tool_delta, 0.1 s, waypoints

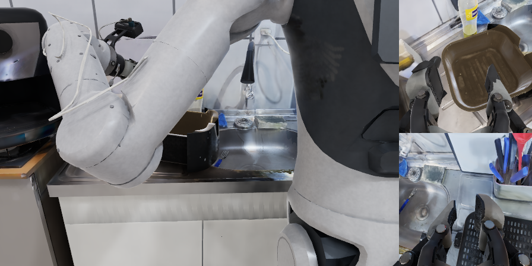R 553 187 967, -34 54 77, 94 25 24, 24. L -156 175 812, 43 40 81, 85 11 -51, 55. Camera 431, 0 40 92, 100 0 0

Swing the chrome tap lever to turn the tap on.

R494483510503501507476 L486509502494495504499
